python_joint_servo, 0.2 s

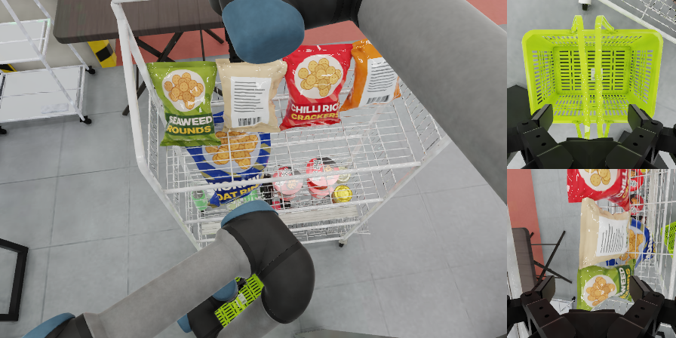R joints -172 -78 87 -118 -94 101, 626 -37 1219, 33 -2 -94, -94 6 -34, 85. L joints -241 16 110 -216 -90 -86, 254 69 382, 0 0 -100, 42 -91 0, 85. Camera 152 1 1651, 42 -7 -91, -15 -99 1
right.servo_j([-2.994, -1.365, 1.521, -2.063, -1.641, 1.770])
right.gripper.move(0.085)
left.servo_j([-4.210, 0.277, 1.914, -3.764, -1.571, -1.502])
left.gripper.move(0.085)

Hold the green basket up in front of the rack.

left.servo_j([-4.213, 0.310, 1.867, -3.750, -1.571, -1.504])
